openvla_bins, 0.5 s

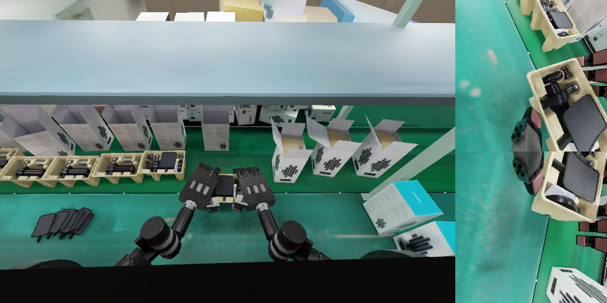R 60 207 882, -84 3 55, 51 -35 79, 101, tips -44 83 164, 46 199 217, 27 222 191, 19 238 158. L -87 199 886, 75 22 62, 43 55 -72, 101, tips -44 -88 159, 46 -207 204, 22 -229 178, 13 -243 145. Base. Camera 938, 1 -61 -79

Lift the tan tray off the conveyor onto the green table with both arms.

143 143 120 128 126 125 218 128 128 128 128 128 128 128 128 128 128 128 128 142 144 119 128 127 126 208 128 128 128 128 128 128 128 128 128 128 128 128 128 128 128
